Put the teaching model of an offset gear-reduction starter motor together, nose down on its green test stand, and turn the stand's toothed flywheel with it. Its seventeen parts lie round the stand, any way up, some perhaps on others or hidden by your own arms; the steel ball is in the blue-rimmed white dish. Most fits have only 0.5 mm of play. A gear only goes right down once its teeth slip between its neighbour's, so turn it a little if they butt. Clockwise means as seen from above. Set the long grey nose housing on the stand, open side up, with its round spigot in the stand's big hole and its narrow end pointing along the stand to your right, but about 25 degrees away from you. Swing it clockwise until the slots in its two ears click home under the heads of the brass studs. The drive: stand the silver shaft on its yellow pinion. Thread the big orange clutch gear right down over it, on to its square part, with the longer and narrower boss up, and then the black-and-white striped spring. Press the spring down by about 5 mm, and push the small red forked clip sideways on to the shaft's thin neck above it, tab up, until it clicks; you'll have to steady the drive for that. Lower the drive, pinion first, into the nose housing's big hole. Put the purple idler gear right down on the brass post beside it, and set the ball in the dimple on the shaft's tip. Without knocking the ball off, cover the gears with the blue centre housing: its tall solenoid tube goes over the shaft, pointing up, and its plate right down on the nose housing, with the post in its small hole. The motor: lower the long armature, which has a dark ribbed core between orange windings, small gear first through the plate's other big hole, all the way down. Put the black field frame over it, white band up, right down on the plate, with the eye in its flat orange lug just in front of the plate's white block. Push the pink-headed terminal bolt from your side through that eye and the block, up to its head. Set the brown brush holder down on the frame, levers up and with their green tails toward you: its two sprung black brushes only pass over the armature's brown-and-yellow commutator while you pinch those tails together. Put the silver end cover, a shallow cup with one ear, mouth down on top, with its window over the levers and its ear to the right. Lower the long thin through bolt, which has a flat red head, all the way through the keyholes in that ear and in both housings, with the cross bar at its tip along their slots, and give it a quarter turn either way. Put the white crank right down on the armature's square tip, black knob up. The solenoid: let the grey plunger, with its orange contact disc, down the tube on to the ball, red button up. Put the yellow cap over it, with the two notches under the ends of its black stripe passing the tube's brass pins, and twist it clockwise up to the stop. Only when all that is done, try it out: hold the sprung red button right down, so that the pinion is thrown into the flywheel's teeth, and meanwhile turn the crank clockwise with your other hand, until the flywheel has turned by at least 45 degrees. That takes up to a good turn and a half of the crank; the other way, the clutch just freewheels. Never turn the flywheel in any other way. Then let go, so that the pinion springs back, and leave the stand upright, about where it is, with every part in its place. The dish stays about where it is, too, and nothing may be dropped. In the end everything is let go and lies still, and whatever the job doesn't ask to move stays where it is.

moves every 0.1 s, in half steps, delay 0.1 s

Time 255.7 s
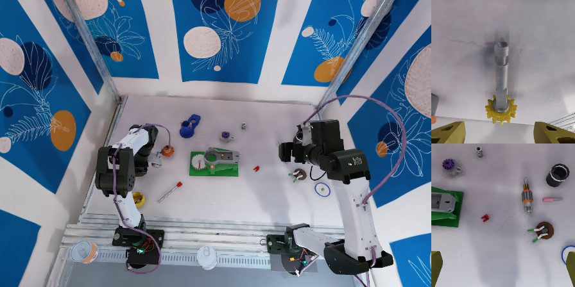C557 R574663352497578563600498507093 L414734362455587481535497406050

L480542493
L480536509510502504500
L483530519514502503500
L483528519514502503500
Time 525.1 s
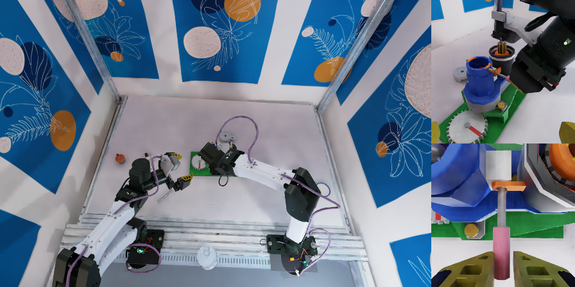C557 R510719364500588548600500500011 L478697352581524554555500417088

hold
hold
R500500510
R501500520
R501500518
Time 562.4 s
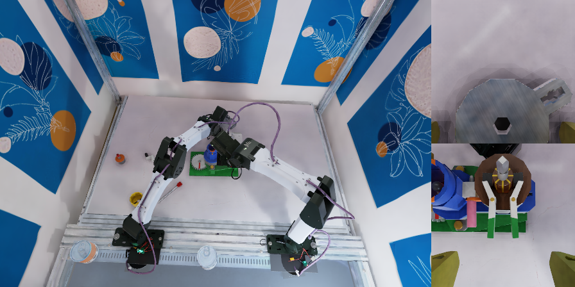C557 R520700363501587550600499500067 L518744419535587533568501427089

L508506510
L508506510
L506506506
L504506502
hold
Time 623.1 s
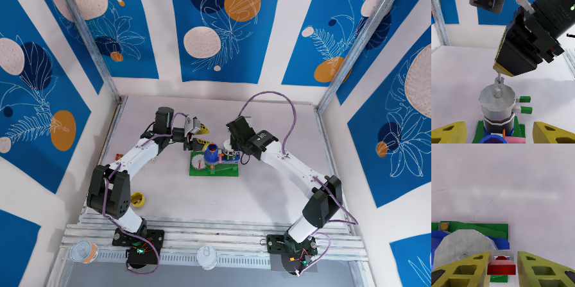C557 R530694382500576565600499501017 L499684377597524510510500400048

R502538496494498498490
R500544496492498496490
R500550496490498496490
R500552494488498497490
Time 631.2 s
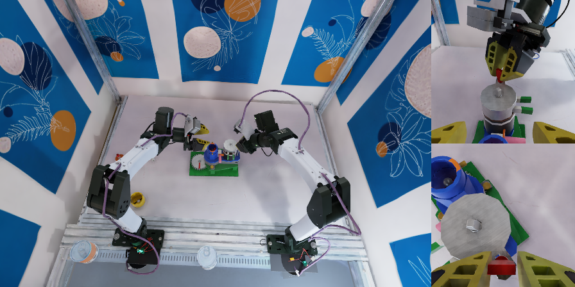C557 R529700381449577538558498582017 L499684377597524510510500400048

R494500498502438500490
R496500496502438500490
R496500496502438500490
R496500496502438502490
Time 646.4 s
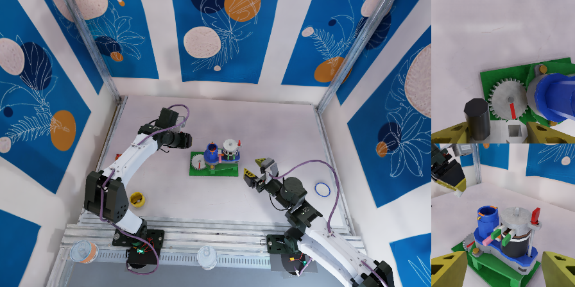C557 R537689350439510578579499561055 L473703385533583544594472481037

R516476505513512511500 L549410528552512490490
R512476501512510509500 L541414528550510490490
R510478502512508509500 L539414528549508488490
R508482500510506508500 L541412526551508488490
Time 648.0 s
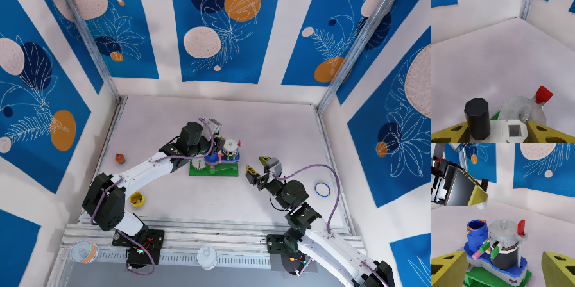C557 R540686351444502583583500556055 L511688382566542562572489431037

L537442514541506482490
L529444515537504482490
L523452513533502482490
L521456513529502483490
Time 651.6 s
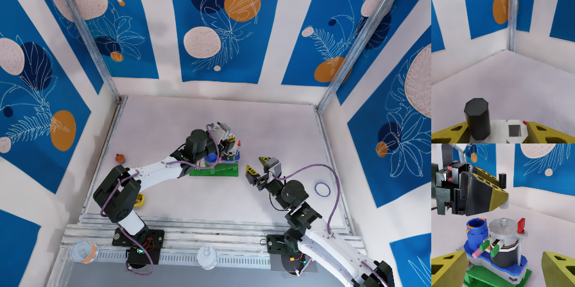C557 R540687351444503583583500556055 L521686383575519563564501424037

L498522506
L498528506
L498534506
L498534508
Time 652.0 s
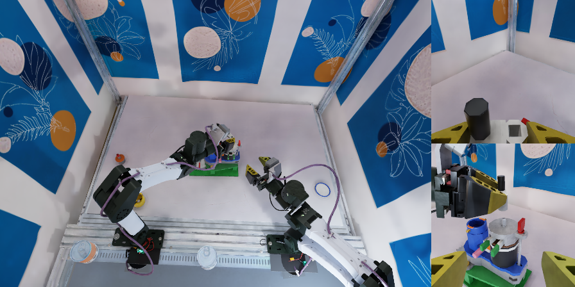C557 R540687351444503583583500556055 L520687383575518564564501424037

L500532510
L500530510
L500530510
L500532510
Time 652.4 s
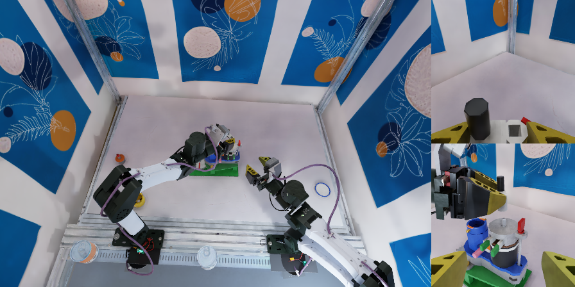C557 R540687351444503583583500556055 L520687383575516564564501424037

L500532510
L500534510
L498530508
L498516506
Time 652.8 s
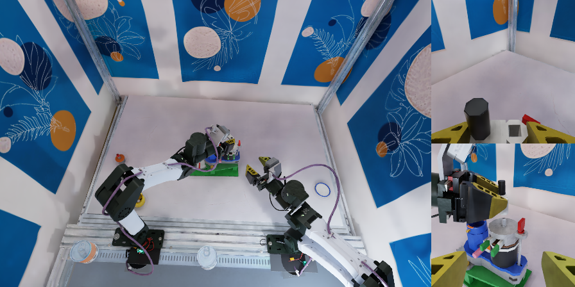C557 R540687351444503583583500556055 L521691383575519564565501424037

hold
L500494502
hold
hold
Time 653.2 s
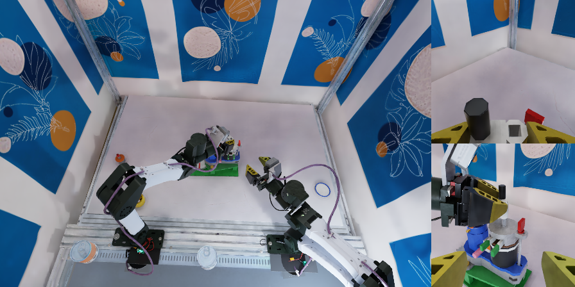C557 R540687351444503583583500556055 L520691384575518564565501424037

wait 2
L500506500
L500514502
L500520502
L498526500
L498522498
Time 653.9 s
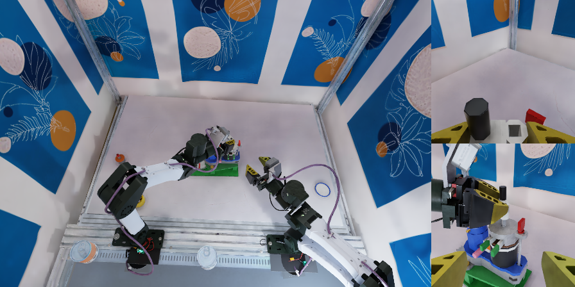C557 R540687351444503583583500556055 L521692384575518564565502424037

L498520500498500502490
L500524500
L500526500
L498524498
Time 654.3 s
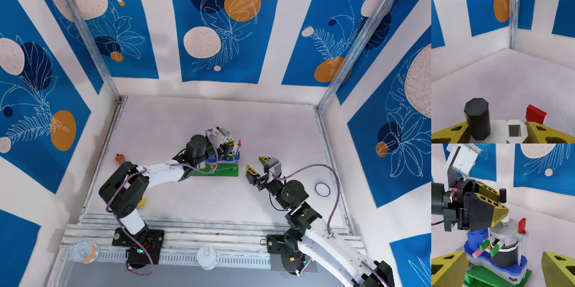C557 R540687351444503583583500556055 L521693384575517564565502424037

L498518498
L498510498
L498510498
L498510498
L500508498
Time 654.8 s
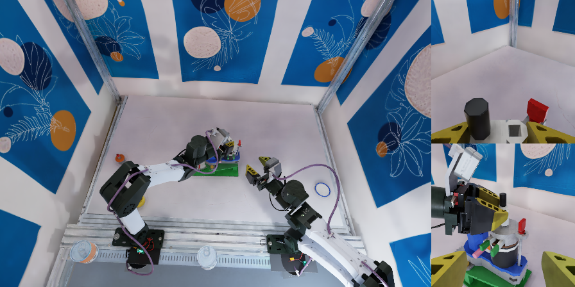C557 R540686351444503583583500556055 L521695384575518564565502424037

L500508498
L500506500
L500506500
hold
hold
L500504500
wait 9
L500502500
L500500500
L500500500500500500539
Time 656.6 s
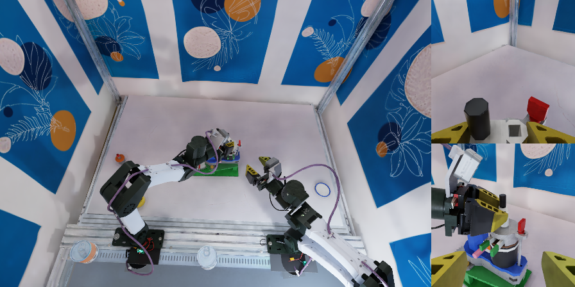C557 R540686351444503583583500556055 L521695384575518564565502424037

L500500500500500500539
L500498500500500500525
L500494498
L500492498
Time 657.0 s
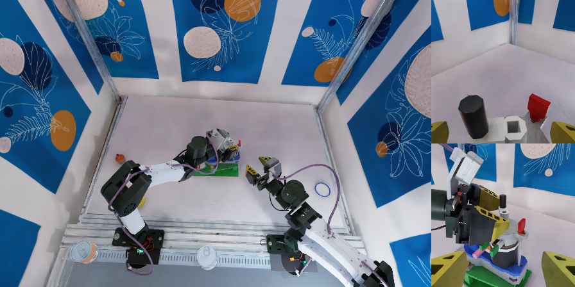C557 R540686351444503583583500556055 L521696384575519564565502424075

L500492498
L500492498
L500492498
L500492500
L500492498
L500492498
L500492500
L500494500
L500492498
L500494498
L500494500
L500494500
L500494500
L500494500
L500494500
L500494500
L500494500
L500494500
L500496500
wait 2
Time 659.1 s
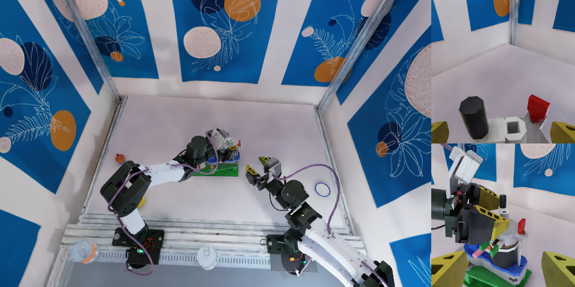C557 R540686351444503583583500556055 L521696384575519564565502424075

hold
L487496489
L475496477
L448500466494496502500
L430506465490490502500
L445512478488490503500
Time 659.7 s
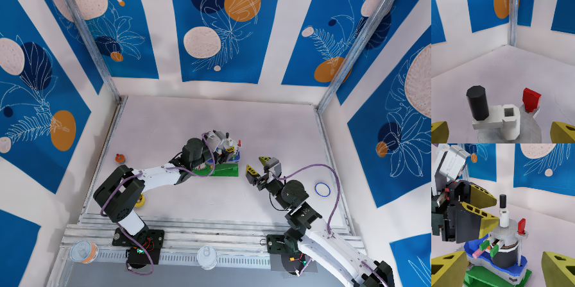C557 R540686351444503583583500556055 L516694380574518564565502424075

L438524491482482503500
L428538501474474503500
L426546501472472505500
L416540506470466503495
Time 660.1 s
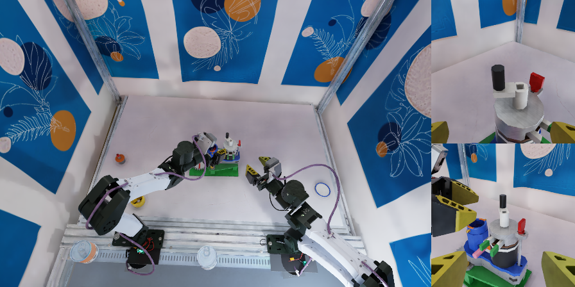C557 R540686351444503583583500556055 L507693377570521568570499428075

L412540506468462503495
L418544506470464503500
L414546506468462503500
L408550504466460504500
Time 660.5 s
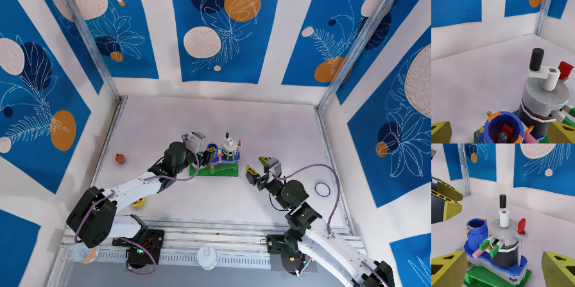C557 R540686351444503583583500556055 L495694377560527575579493439071

L418548504470464503500
L412546502470462503493
L408548500468462503493
L418546502470466503500
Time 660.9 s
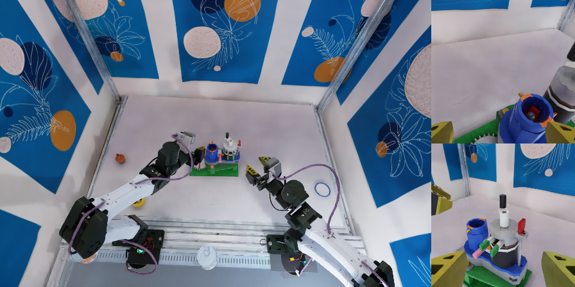C557 R540686351444503583583500556055 L482696378546537581589487455064

L414544500470464503500
L412546498468462503500
L420540498472466501500
L416534498474464501500
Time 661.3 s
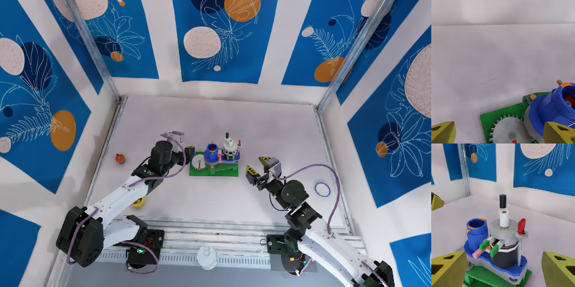C557 R540686351444503583583500556055 L469700378533546582594484471064

L412530500474462499500
L424526501476466501500
L420522502476464499500
L418518502478462499500
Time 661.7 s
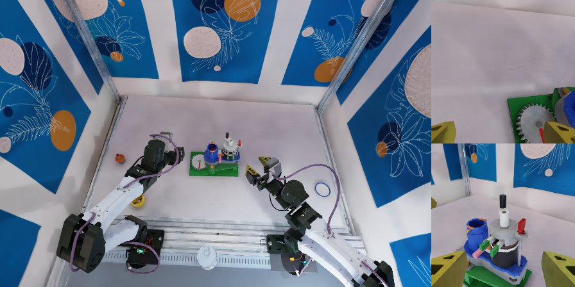C557 R540686351444503583583500556055 L459704377522554581597483486064

L426510503482466499500
L422512504480464499500
L418514504480464499500
L426512505482466501500
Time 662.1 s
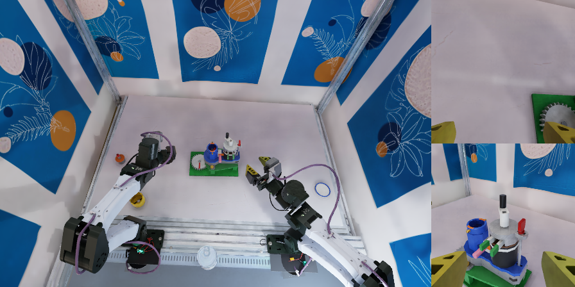C557 R540686351444503583583500556055 L448706378509561579598482502064

L422522504478466501492
L420532502476464501492
L424532503476466501495
L422534502476464501500
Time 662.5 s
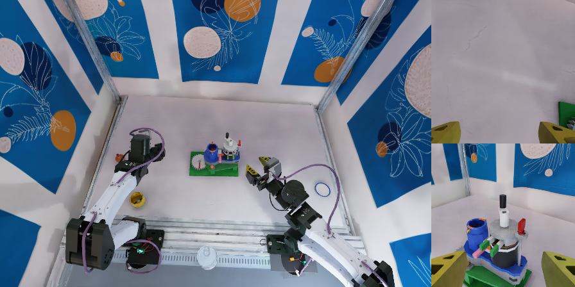C557 R540686351444503583583500556055 L436708378497567574597483519057

L418534502476464501500
L422530502478466501500
L420534500476464501495
L418534500474462501495
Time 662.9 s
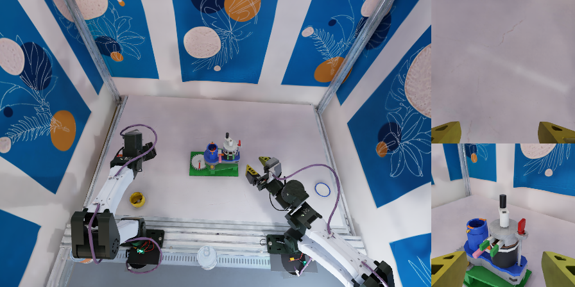C557 R540686351444503583583500556055 L424712378486573567593485535055

L424532499476464501500
L418534498476464501500
L418536494476462501500
L416536496474462501500
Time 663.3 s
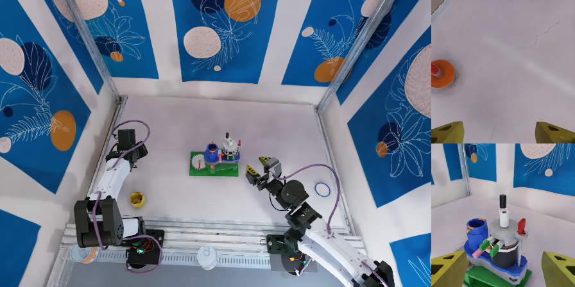C557 R540686351444503583583500556055 L413716379477579557586489550052

L424536495476466501500
L436532495478470501500
L446528492482474501500
L462522492484480501500
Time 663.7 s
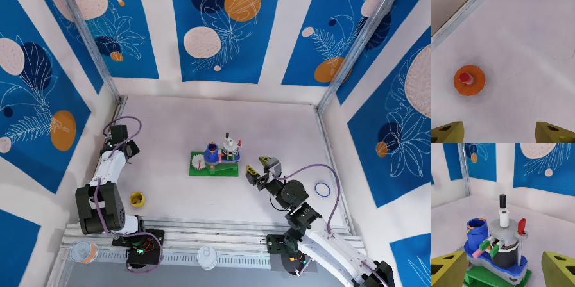C557 R540686351444503583583500556055 L403719380470583547578493562052

L466520492486482501500
L468520493486484501500
L468522493486484501500
L468522491484484501500
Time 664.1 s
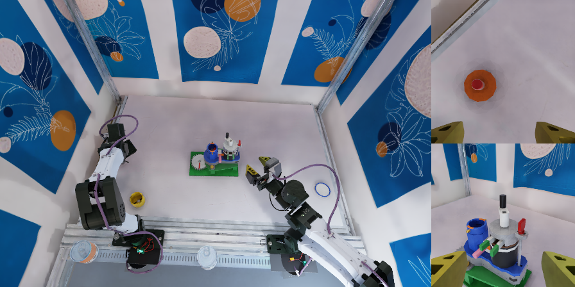C557 R540686351444503583583500556055 L398721380468584543575495566052

L470522491484484501500
L470520491486484501500
L470522491486484501500
L475520489486486501500
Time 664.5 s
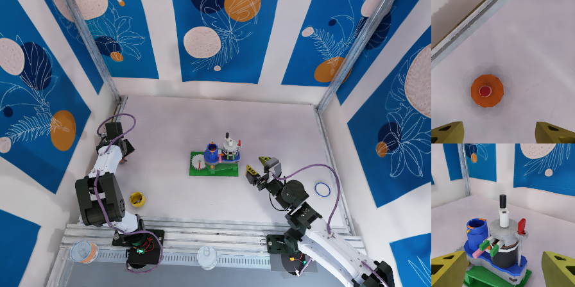C557 R540686351444503583583500556055 L396722380466585540573496569052

L482518491488488501500
L486516491488490501500
L488516491488490501500
L488516491488490503500
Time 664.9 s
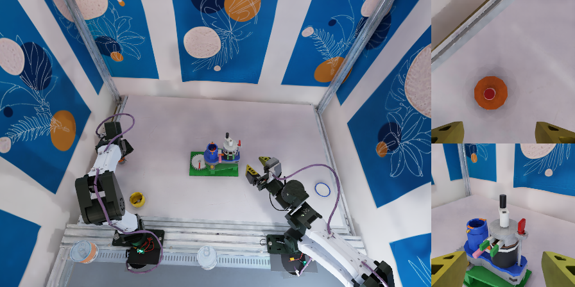C557 R540686351444503583583500556055 L395722380466586539572497569052

L488516491488490501500
L490516490490492500500
L494508492494494500500
L496504494
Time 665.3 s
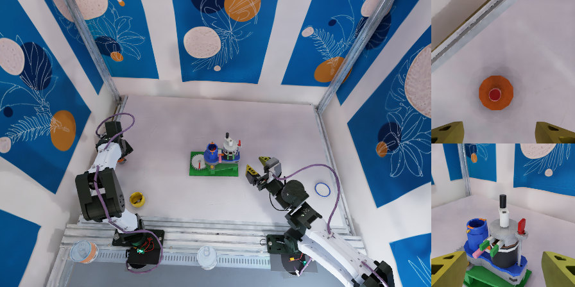C557 R540686351444503583583500556055 L394724379465587534570500572052

hold
hold
hold
hold
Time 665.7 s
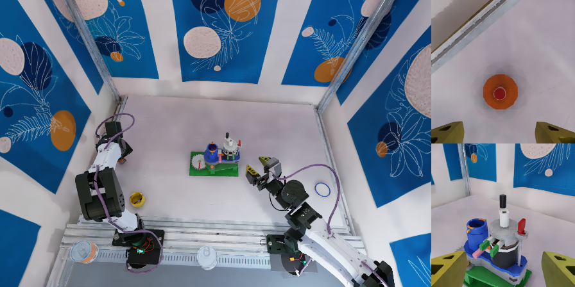C557 R540686351444503583583500556055 L393724379464587533569501573052

L492518508
L485534515
L483540521
L485536525
L489528525508504502500
